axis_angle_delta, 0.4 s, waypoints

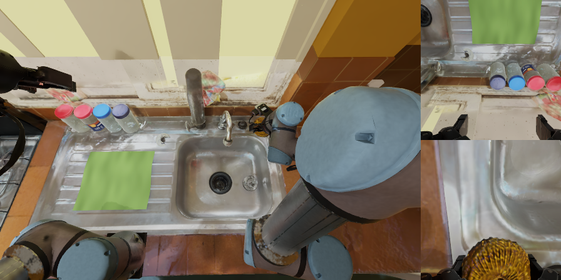R 493 -256 14, 35 0 -94, 0 100 0, 79. L 379 359 434, 48 0 -87, 0 100 0, 87. Camera 69 -1 770, 44 -1 -90, -2 -100 0

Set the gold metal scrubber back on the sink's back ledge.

right position: -0.3 -0.1 -0.2; gripper: 8.8
